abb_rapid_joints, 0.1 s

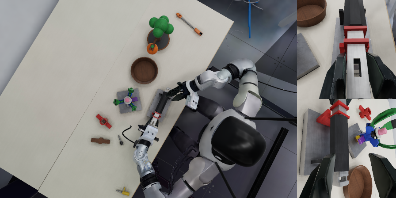R joints -24 -53 24 -51 -8 29 46, 233 -25 133, 42 73 -54, 73 8 68, 43. L joints -44 85 -63 -10 -57 -9 -42, 236 101 83, 13 -86 -49, -99 -16 1, 20. Camera 293 65 1083, 2 -3 -100, -83 -56 0
T_ROB_R: MoveAbsJ [-23.5,-53.2,24.0,-50.5,-7.7,29.3,46.2], vmax, fine, tool0;
T_ROB_R: g_MoveTo 42.7;
T_ROB_L: MoveAbsJ [-44.0,84.6,-62.7,-10.2,-57.3,-9.5,-42.2], vmax, fine, tool0;
T_ROB_L: g_MoveTo 20.0;

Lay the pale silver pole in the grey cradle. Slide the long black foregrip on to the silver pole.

T_ROB_R: g_MoveTo 44.0;
T_ROB_L: MoveAbsJ [-43.2,83.4,-63.2,-8.6,-56.3,-10.7,-42.0], vmax, fine, tool0;
T_ROB_L: g_MoveTo 7.1;
